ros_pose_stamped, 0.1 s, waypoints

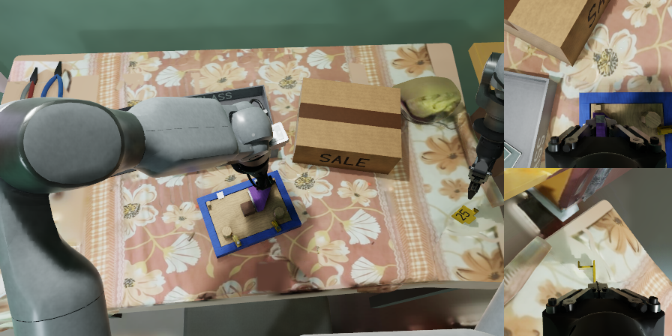R 399 -491 78, -46 -4 -89, -70 63 34, 0. L 459 -22 49, 7 -20 -98, -95 -33 0, 14. Camera 117 26 916, 41 -1 -91, -4 -100 0
right_pose: {position: {x: 0.3991, y: -0.4905, z: 0.0778}, orientation: {x: 0.422, y: -0.875, z: -0.086, w: 0.223}}
right_gripper: {position: 0.0000}
left_pose: {position: {x: 0.4593, y: -0.0222, z: 0.0489}, orientation: {x: 0.810, y: -0.577, z: 0.086, w: 0.061}}
left_gripper: {position: 0.0139}

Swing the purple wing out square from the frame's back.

right_pose: {position: {x: 0.3988, y: -0.4914, z: 0.0777}, orientation: {x: 0.420, y: -0.875, z: -0.084, w: 0.224}}
left_pose: {position: {x: 0.4581, y: -0.0192, z: 0.0582}, orientation: {x: 0.809, y: -0.578, z: 0.086, w: 0.057}}
left_gripper: {position: 0.0090}
